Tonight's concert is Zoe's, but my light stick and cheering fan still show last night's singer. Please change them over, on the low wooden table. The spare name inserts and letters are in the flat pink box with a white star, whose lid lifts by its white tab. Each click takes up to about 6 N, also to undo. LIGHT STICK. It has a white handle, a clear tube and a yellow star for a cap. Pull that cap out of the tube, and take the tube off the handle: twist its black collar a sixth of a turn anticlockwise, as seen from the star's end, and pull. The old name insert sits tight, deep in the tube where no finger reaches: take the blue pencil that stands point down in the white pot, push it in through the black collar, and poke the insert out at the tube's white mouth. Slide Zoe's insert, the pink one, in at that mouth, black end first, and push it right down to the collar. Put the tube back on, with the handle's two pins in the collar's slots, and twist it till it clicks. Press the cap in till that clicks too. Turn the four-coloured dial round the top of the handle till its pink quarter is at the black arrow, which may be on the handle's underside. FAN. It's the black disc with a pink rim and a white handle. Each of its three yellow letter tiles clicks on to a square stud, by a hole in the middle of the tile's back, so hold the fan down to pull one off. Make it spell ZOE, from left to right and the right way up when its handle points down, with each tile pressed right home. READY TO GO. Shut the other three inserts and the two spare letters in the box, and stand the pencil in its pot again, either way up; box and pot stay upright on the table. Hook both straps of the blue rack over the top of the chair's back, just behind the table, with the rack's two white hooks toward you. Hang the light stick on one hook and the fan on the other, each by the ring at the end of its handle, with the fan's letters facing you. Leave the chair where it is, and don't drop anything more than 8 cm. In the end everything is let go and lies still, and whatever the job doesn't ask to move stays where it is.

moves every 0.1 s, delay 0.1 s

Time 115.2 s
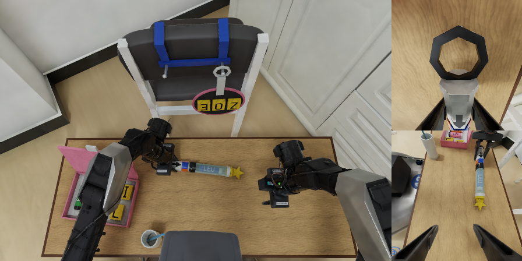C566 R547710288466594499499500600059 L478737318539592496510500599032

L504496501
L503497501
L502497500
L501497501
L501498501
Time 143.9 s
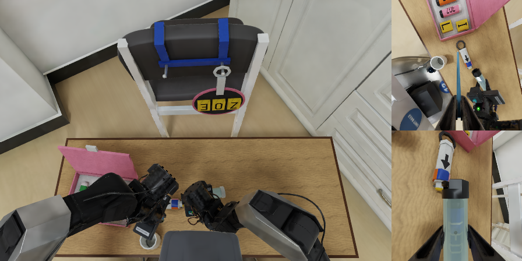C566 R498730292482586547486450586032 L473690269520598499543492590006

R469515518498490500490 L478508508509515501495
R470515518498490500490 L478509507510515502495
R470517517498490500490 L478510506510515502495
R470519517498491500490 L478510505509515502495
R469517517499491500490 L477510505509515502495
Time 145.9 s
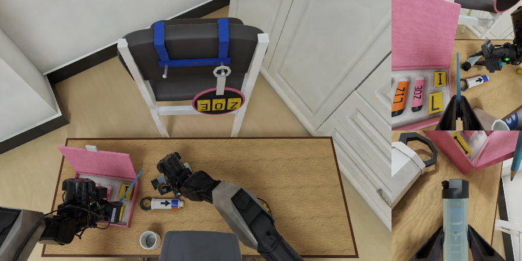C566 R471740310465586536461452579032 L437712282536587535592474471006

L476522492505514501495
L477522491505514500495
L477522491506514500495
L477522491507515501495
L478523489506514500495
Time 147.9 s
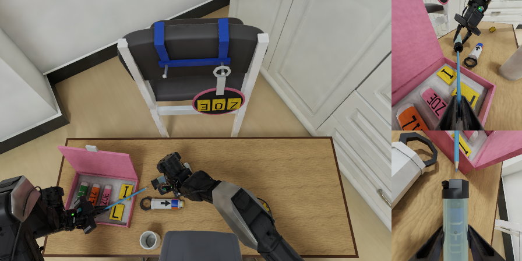C566 R471740310465586536461452579032 L422732281557575532550499414006

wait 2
L503502498501500499495
L505505495501500498495
L509505496
L513504497498500498495
L515502501
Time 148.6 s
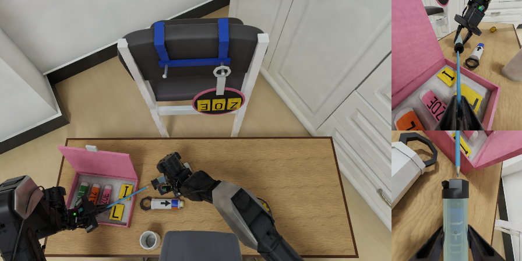C566 R471740310465586536461452579032 L424733283559573535549502413006

L516502500
L524503505499501499495
L531504511
L523503506
L524503507
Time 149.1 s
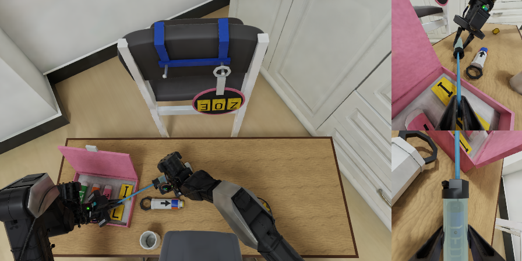C566 R472740311466587536462452579032 L432734286559573534550501413006

R496497498 L527503514
R496497498 L533504519
R496497498 L534503519
R497498498 L534504518
L533505517499501500495
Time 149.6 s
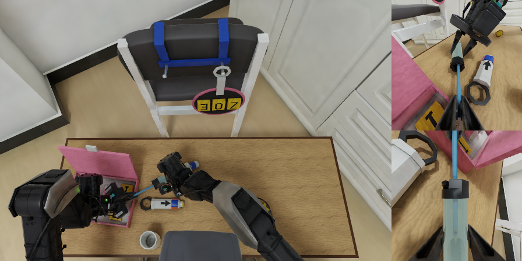C566 R471740310465586536461452579032 L445736293559573534550500413006

R503500502 L527504515
R503500502 L522502512500500500495
R502500502 L517502509
R502501502 L515502509
R502501501 L508501505
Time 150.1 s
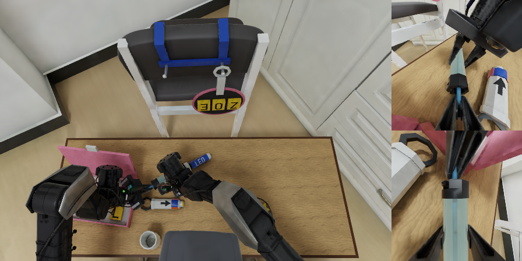C566 R471739310465586536462451578032 L456737300559573534550501413006

R501502500 L503501502
L487497495500498500495
L474494490501497500495
L466494484
L466495481
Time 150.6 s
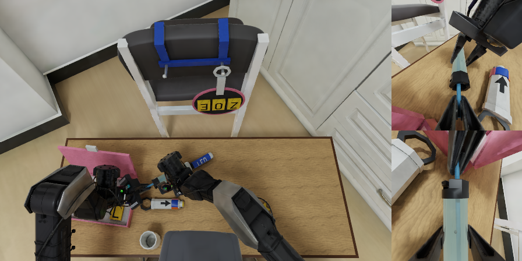C566 R471739311465586537462451579032 L453737299558573536551502414006

L468495481
L468495480
L469495480498498501495
L469495480498497501495
L469495480498497500495
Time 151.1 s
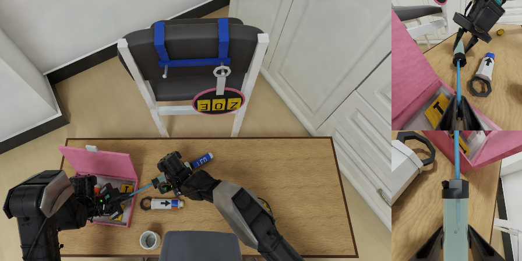C566 R471739311465586537462451578032 L439735291558573536551502414006

L469495480498497500495
L479497486
L482497487
L483496486499500500495
L483496485
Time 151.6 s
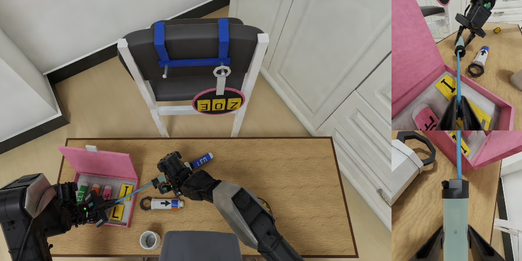C566 R471739311465586537462451579032 L428734285558574536551502414006

L489497490
L491497492
L492497491
L492497491500500500495
L493498492
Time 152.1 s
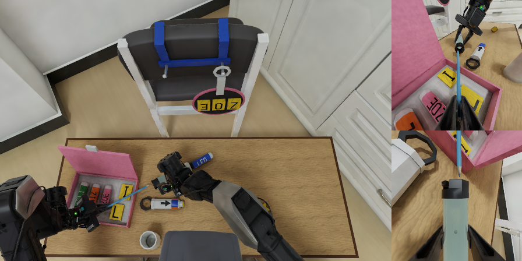C566 R471740310465587536462452579032 L423733282558574535551502414006

L493498492
L493498492
L493497493
L496497495
L498498497
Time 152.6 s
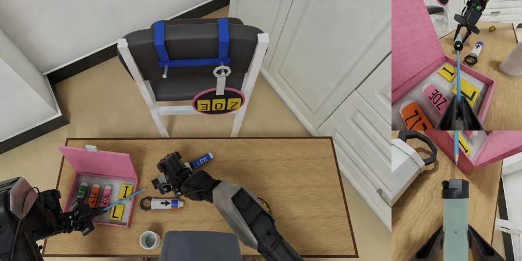C566 R471740310465587536462452579032 L420733280558574535550501414006

L500498498
L500498498
L500498498
L500498499
L500499498
L500499498
L501500498
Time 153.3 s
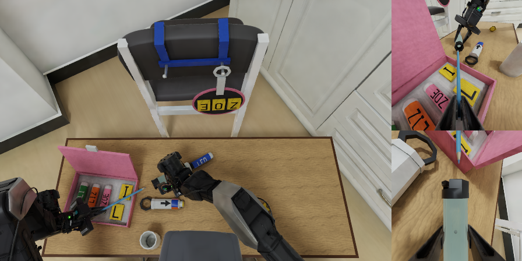C566 R471740310465587536462452579032 L419732280557574535551502414006

hold
hold
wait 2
R501484500499503501490 L507494500495500499495
R501469499497506503490 L514487500491499498495
R499467500498505503490 L512486504494500499495
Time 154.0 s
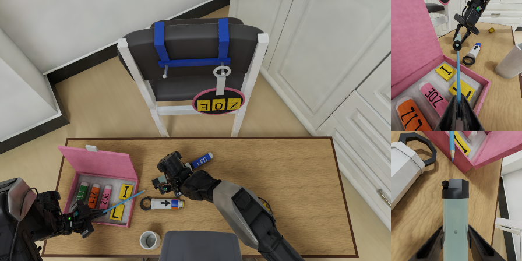C566 R472738310466587535464453581032 L421731277559575531552494415006

R500477500496508505490 L511484505493499500495
R506493497491514505490 L514484499486497500495
R509499495489515504490 L519481497485497501495
R509499495489515504490 L520481498486497502495
R508497496489516504490 L522480497485498502495
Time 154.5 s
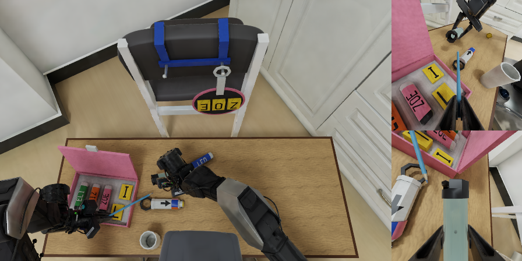C566 R473732308466589532486462591032 L429725273557581514558473423006

R508496496489516504490 L522480497485497502495
R507496495490516504490 L523480497485497502495
R507495496490516503490 L524481496484498503495
R508495495490516503490 L525480497485498503495
R508497495490516503490 L527479497486498503495
